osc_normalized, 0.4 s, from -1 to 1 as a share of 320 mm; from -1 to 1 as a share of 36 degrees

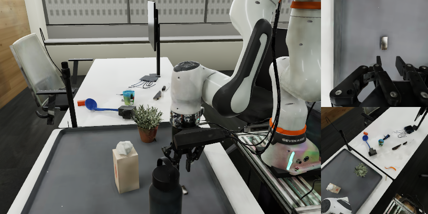R 399 99 80, -1 -1 -100, 99 17 -1, 34. Camera 550 759 593, -11 -91 -40, -99 12 0

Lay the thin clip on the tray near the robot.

[-0.011, -0.039, 0.015, 0.000, 0.000, 0.000, 0.23]
